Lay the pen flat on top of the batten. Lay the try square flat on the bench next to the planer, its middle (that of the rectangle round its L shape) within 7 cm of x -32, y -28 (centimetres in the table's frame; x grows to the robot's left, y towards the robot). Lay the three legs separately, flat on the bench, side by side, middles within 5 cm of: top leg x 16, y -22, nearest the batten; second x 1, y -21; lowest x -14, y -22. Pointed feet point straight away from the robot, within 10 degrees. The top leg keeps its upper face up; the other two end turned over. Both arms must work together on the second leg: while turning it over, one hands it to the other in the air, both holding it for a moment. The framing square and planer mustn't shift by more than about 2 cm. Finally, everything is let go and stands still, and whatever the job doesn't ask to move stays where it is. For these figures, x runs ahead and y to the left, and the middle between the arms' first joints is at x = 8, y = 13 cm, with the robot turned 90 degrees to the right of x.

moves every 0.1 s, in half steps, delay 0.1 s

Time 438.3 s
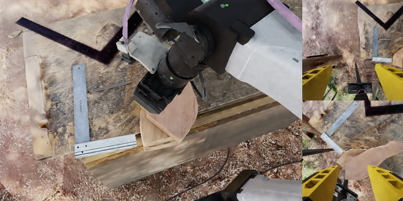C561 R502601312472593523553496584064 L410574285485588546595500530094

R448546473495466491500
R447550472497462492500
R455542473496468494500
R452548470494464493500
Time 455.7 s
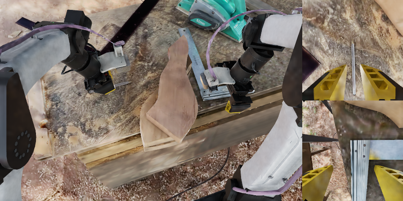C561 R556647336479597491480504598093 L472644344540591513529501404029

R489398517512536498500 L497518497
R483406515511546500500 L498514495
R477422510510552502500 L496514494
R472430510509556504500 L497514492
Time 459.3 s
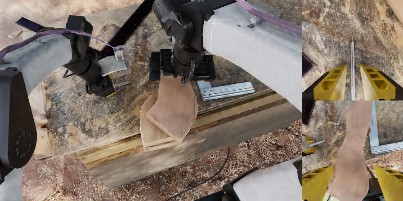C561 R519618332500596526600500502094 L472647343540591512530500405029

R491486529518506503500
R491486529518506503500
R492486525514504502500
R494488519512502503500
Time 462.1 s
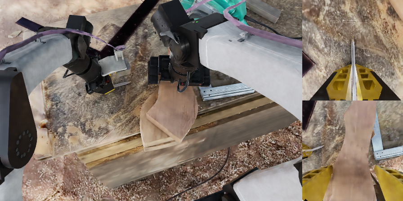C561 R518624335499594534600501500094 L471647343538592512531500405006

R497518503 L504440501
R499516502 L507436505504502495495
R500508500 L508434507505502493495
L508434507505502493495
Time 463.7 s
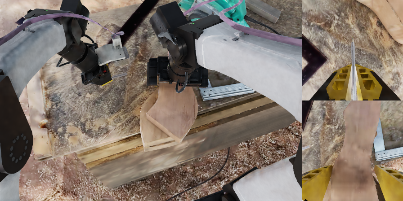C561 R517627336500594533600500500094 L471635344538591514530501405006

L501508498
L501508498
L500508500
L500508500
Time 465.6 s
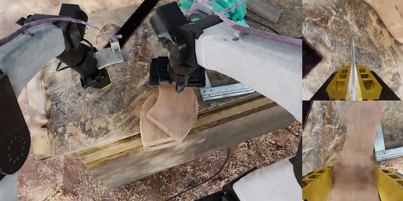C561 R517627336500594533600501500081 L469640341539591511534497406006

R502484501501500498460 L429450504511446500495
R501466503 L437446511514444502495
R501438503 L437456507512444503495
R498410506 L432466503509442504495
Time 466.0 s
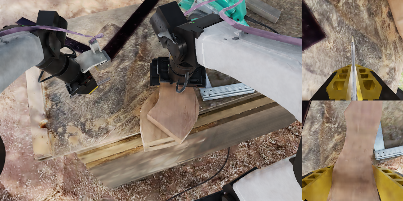C561 R518626335501595531600500499081 L459638338536591519556496417006

R496420511507500503490 L428470501507440503495
R496444509507500503490 L428468501509438504495
R499470502506500502490 L428464501509438504495
R501474503506500502490 L428462501511438504495
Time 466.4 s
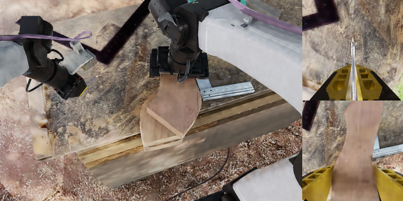C561 R517618336501595531600499499081 L452638336530592526573495432006

R496472509509500504490 L426462502511440504495
R495472513511500504490 L425466500509438504495
R495472513511500504490 L425466500509438504495
R495474513511500504490 L424468497509438504495
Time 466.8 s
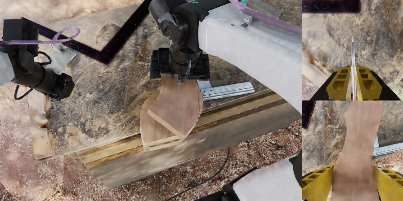C561 R518618335502596529600498500081 L442636334520592534590496457006

R496478511509500504490 L424468495509438504495
R497486507506500502490 L422466495509438504495
R498494506 L422468495509438506495
L423468493509438506495
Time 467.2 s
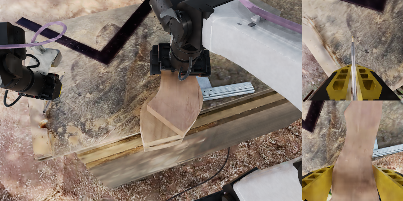C561 R518615336500595532600500499081 L434635332510592537598497482006

L424474491509438506495
L423478488509438506495
L425492489509440506495
L430500491509444506495
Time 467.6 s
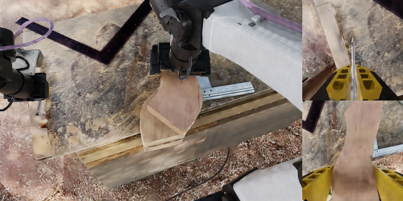C561 R518615336500594533600500499081 L425635330500593538600497509006

L442500494510456506495
L457504500510468508495
L468508504510478508495
L474508507508484507495
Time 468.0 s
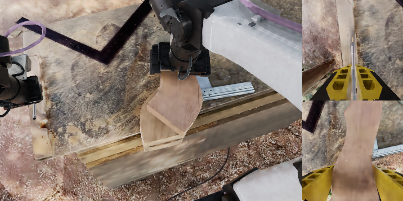C561 R518615336500594533600500499081 L420638328493592537597497526006

L476512505506488507495
L479512504506490507495
L480518501503490508495
L479522498501492507495
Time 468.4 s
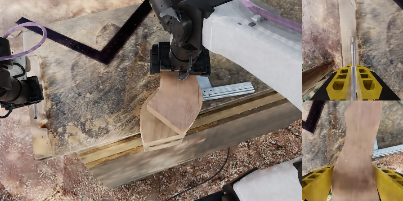C561 R518615336500594533600500499081 L420639329492591540596497528006

L480522501501492507495
L480518501501492507495
L481512499501492507495
L481506499502492505495
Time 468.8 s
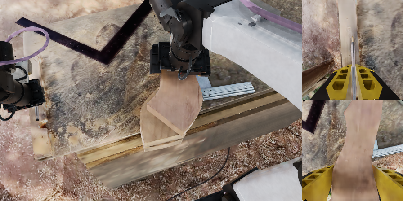C561 R518615336500594533600500499081 L419642329491591539596497528006

L481504499502492505495
L481504499502492505495
L482504497502492505495
L484504498500494504495
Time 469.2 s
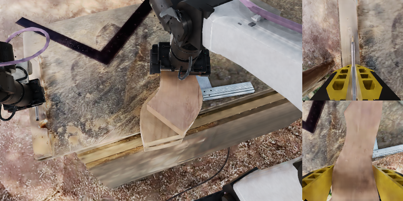C561 R518615336500594533600500499081 L419643329490591540596497529006

L488502497500494504495
L492500499
hold
hold
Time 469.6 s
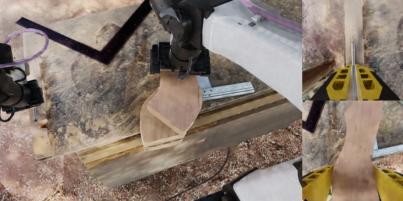C561 R518615336500594533600500499081 L417643329487591540595499532006

hold
hold
L502498501500502500540
L502498501500502500540
L502498501500502500540
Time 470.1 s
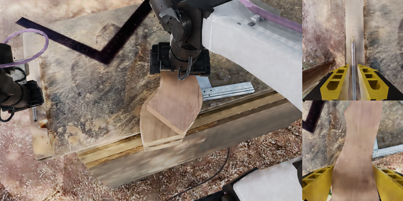C561 R517615336500594533600500499081 L417643329487591540595500532031

L503498499498502499540
R471504491500496500490 L503480499498502499540
R443510481500494500490 L503460497498502499525
R443510481 L502456501501502498508
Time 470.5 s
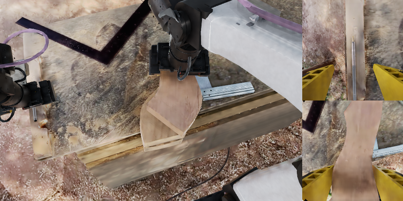C561 R516615335500594533600499501081 L417643328487591539595500532089

R435510480501494503490 L506428511506502496500
R437508481501494503490 L510406519509502493500
R428506482501492503490 L510388523510502491500
R417506477501488503490 L527384535514502482500
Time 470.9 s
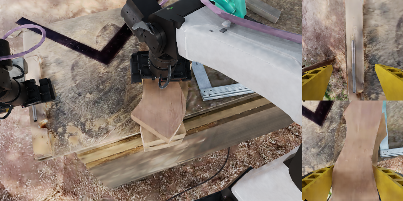C561 R505617332498595532600499509081 L417639328489592537595499532093

R417506475501488503490 L543392539513504473500
R421506477501490503490 L556406538512506466500
R424506476501490503490 L564416539511506463500
R423508477502488501490 L570428541508506460500
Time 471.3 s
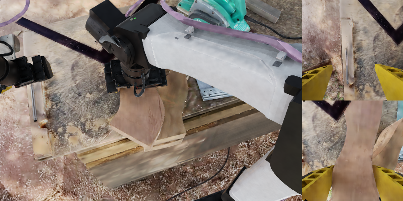C561 R490618328493595532598500520081 L421624335498590543594487531093

R423508477502488501490 L572440542506506459500
R423512477502488501490 L575448543504508458500
R423516477500488500490 L578450542505508457500
R425518476500488500490 L575444543505508457500
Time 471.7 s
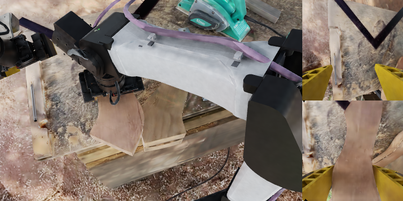C561 R476620324490594531596501529081 L428615343513587548591470529093

R425524476502486501490 L576438546506508457500
R427530477502486501490 L578436547507508455500
R431532479502486501490 L577438544506508457500
R429540482502486501490 L578438542506508457500
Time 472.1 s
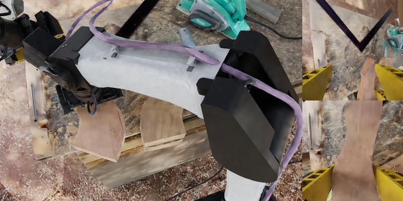C561 R463624319487594530592501539081 L436607351529581551585453526093

R431544483502484501490 L575438543506508457500
R434548482502484501490 L574436541506510457500
R446552485502486501490 L571440537506508464500
R457550489502488501490 L565446531503508471500
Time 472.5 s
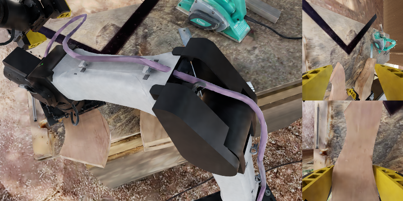C561 R453632316485594529589500546081 L444600359543572554575438522093

R469544492502492501490 L557454523503508477500
R480530496501494503490 L545464516500506483500
R487526499 L533478505499506487500
R494524500 L524486499499504491500
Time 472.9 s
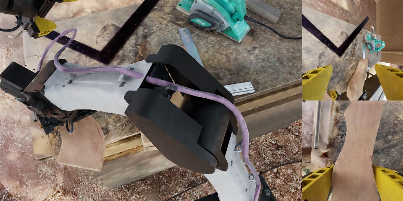C561 R448639315483594529587500550081 L450594364550567555570432520093

R500532496 L520490497499504493500
R507538494 L519488497500506494500
R512538492498500495490 L518488499502506494500
R513538490498500495490 L520488499502506494500
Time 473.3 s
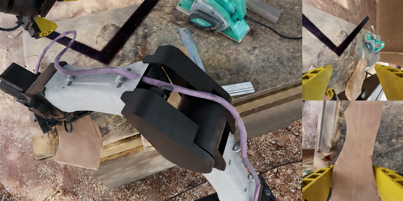C561 R446640316480593530587502550081 L450594364551567554569431521093

R513536490 L517488500503504497500
R513536490 L513490501
R513534490498500495490 L506494500
R512530492498500495490 L499494502
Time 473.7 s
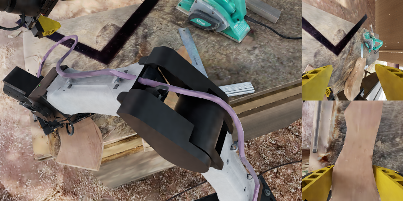C561 R446643316480593530586502550081 L453593363553566553568430520093

R512524492498500495490 L497494503
R513520490498500495490 L497496503
R515518491498500495490
R515520491498500495490
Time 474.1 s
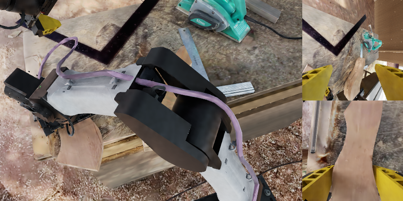C561 R445644316480593530586502550081 L453592364553565554568429519093

R515518491498500495490
R513516490498500495490
R509510493
R506506496
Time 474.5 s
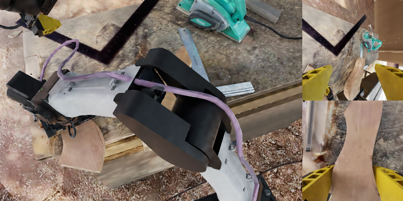C561 R447645315482594530586501550081 L453592364553565554568429519093

R506506496
R506506496
R506506496
R505506498
R506506496
R506506496
R506506496
R506504496
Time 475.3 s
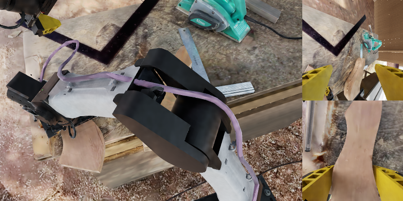C561 R447646316482593531586501550081 L453592364553565554568429519093

R506504496
R504502495
R504502495
R504502495
R503502497
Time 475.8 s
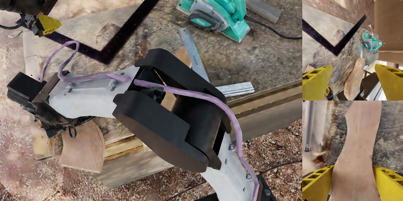C561 R447646315482593531586501550081 L453593364553565554568429519093

hold
hold
R501500498498498499514
R503502499498498499514
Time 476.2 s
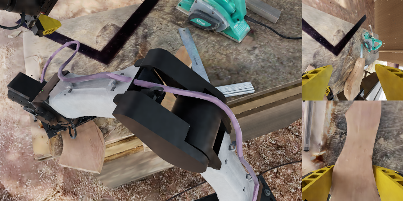C561 R447646315482593530587501550081 L453593364553565554568429519093

R501500498498498499513
R496496505
R495472513 L489514500505496487500
R494450521506500502500 L480528501510490476500
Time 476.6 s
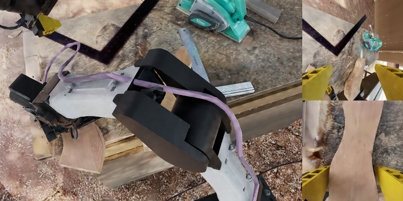C561 R449647314484595527586500550094 L453594364553565554568429519093

R492420525506502502500 L482522497515490467500
R485392526508502507500 L477474508529488464500
R486390524508500507500 L484426519541492469500
R496414520509500506500 L494404521541498478500
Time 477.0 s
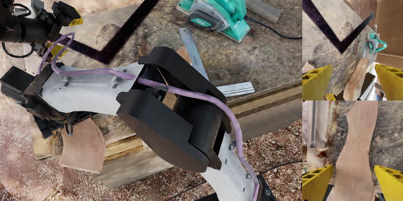C561 R448642314486595527586499551094 L450611361557564552558424530093

R501438518507502505500 L502404516536502486500
R501456518507502505500 L503418508526504493500
R498462521508502507500 L502432501517502494500
R491460522509502510500 L501442496514502497500
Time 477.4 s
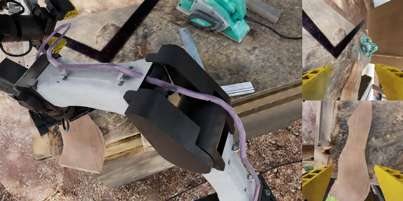C561 R448636314487596526586498551094 L450606364560552561551417522093

R488460523509502510500 L500444494512502496500
R489462522509502510500 L500450496512502498500
R491468516508502507500 L499464497509502499500
R496482509507500505500 L498486499
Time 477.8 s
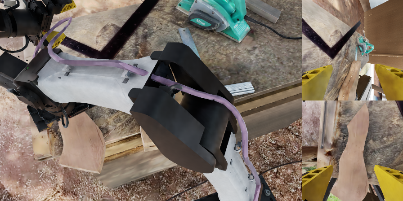C561 R448633316485595528586499550094 L450600364561548563550415517093

R496494505 L497504501
R497504503 L497508501
R500508500 L499508502
R500508500 L499508502
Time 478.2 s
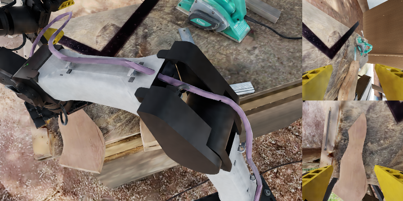C561 R447630317483594530586500550094 L450598364561547564549414516093

R501508498 L499508502
R501508498 L499508502
R503508497 L499508502
R503508497 L499506502
R503508497 L499506502
R503508497 L499506502
R503508497 L499506502
R501508496 L499506502
R501506498 L499506502
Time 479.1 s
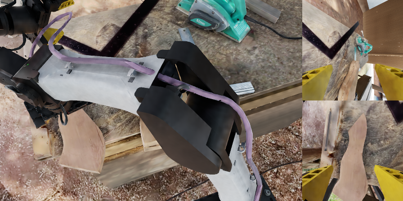C561 R447630317482594530586500551094 L450598364561547564550415515093

R501504498 L499506502
R501504498 L499506502
R501504498 L499504502
R500504500 L499504502
R502504501
R500504500
